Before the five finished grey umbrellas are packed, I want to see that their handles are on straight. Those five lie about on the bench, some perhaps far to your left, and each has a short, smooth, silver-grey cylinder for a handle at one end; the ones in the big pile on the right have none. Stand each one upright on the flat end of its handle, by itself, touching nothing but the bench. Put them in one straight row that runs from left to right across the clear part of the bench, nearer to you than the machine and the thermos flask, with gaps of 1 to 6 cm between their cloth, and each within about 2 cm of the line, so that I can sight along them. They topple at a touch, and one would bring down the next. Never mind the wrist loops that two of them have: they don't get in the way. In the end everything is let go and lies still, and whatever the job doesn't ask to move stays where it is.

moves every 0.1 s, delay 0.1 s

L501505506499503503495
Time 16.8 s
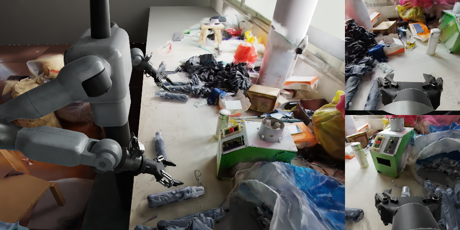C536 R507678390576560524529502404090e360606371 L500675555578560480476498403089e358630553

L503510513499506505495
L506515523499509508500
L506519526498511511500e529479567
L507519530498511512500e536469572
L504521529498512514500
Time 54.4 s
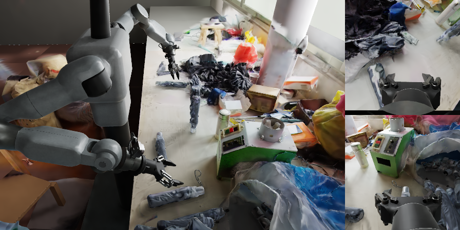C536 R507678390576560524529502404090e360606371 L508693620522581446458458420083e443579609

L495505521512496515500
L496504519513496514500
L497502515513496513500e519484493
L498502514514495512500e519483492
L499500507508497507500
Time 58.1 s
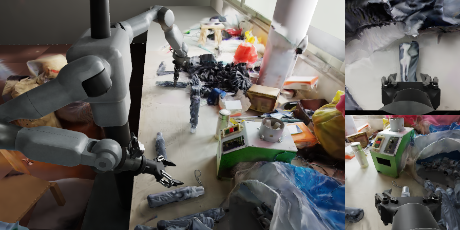C536 R507678390576560524529502404090e360606371 L505715638486599501494500400073e483575590

L498502500500500500460
L499501500500500500460
L499501500500500500460
L499500500500500500460
L499500500500500500460
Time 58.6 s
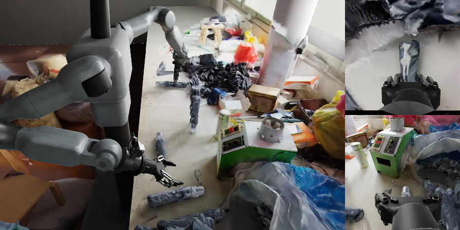C536 R507678390576560524529502404090e360606371 L504715638485599502494501400044e484576589

L499501500500500500460
L499501500500500500460
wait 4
L499490501
L498480501
L502467491497500497490
L506460479494501493490e488455497
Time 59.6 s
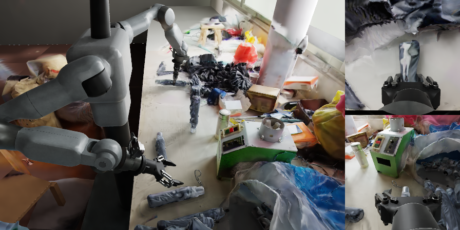C536 R507678390576560524529502404090e360606371 L503710638486599501494500400044e482570589

L509461466491502488490e479450499
L509464457490503486490
L508472458490502486490
L505479463492502488490
L504484470493502490490
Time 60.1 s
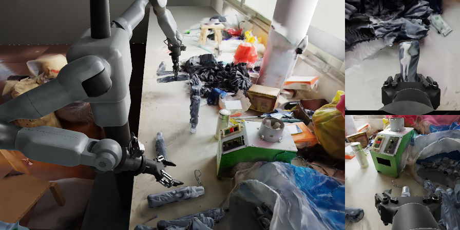C536 R507678390576560524529502404090e360606371 L508694621507599486488487402044e471550590

L505485469493502490490
L506485467492502488490
L504487471493502490490
L503488471493502489490
L505487468492503486490e470495509
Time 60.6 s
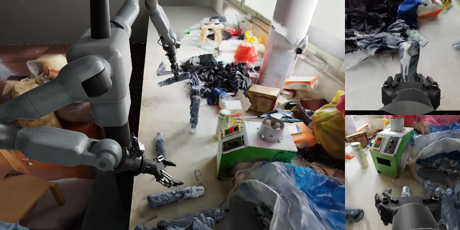C536 R507678390576560524529502404090e360606371 L510687605525593473481477404044e459543593

L502491475494502490490e476498508
L502491474493501490490
L506487469492503486490
L501492477494502491490
L501493477493502490490
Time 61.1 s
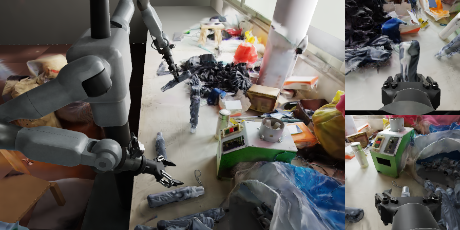C536 R507678390576560524529502404090e360606371 L511683591542582460472470409044e447543597

L504490472492503485490
L502491465490503484490
L503491466490504484490
L506491467490505484490
L507492469490505484490
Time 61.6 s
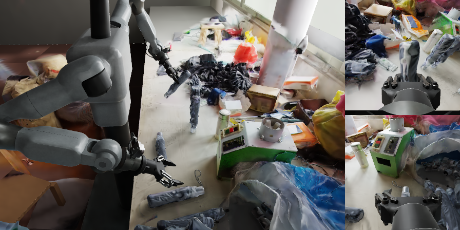C536 R507678390576560524529502404090e360606371 L513679576559561446458466416044e439551603

L511493470491506484490e476539516
L514493471492506484490e474545515
L520492471493507483490
L521493471494509483490
L523494473497510483490
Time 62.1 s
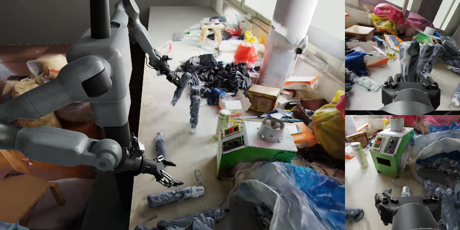C536 R507678390576560524529502404090e360606371 L518677560564534431439468428044e429572610

L523496477499510484490
L518495487500506490490
L517497491501506491490
L515500490503509491490
L516500490502508491490
